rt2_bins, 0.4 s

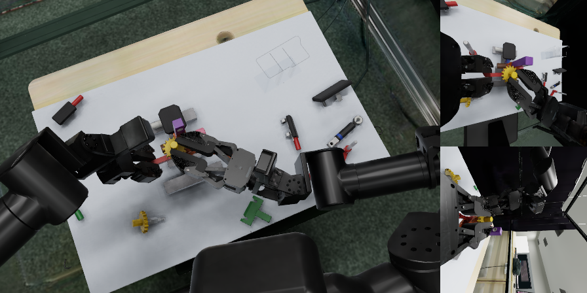R 393 16 171, 70 71 1, 71 -70 -5, 16. L 399 80 118, 0 -48 -88, -100 -1 1, 12. Camera 131 40 1046, 25 -12 -96, -39 -92 1

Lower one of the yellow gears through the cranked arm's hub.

0 128 128 124 128 128 128 255 128 128 127 128 128 128 255
